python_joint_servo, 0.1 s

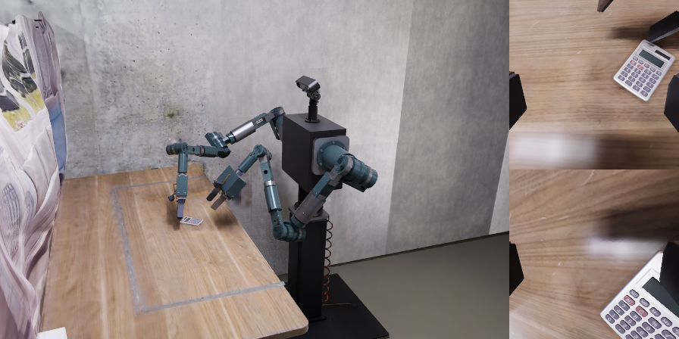R joints -24 97 49 -51 53 82 46, 645 50 53, 17 48 -86, -8 -86 -50, 80. L joints -119 -105 159 -115 23 121 -56, 518 99 114, 70 -1 -72, 0 -100 1, 80. Torso joints 0. Base. Camera 851 1754 867, -28 -90 -34, -96 30 0
right.servo_j([-0.415, 1.691, 0.857, -0.887, 0.918, 1.429, 0.801])
right.gripper.move(0.080)
left.servo_j([-2.085, -1.835, 2.776, -2.010, 0.395, 2.121, -0.982])
left.gripper.move(0.080)
torso.move(0.000)
base.move(0.000, 0.000, 0.000)

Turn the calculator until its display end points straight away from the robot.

left.servo_j([-2.083, -1.830, 2.775, -2.010, 0.393, 2.109, -0.976])
